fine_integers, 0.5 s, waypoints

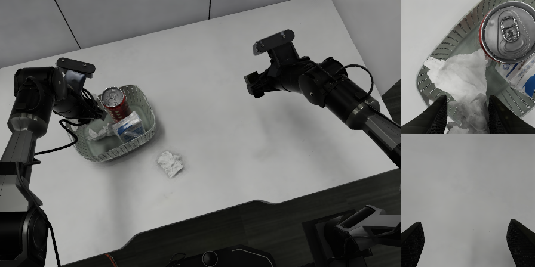R 375 -204 221, 58 16 -80, 26 -96 0, 73. L 398 215 172, 16 -6 -99, -54 -84 -4, 36. Camera 20 31 933, 33 -8 -94, -24 -97 0
37467,-20352,22061,-28720,-3835,-9674,7327,39799,21453,17151,29946,-8763,2635,3588

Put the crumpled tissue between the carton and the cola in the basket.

37458,-20373,22048,-28745,-3847,-9648,7338,40641,21720,7077,29799,-8722,1597,3077
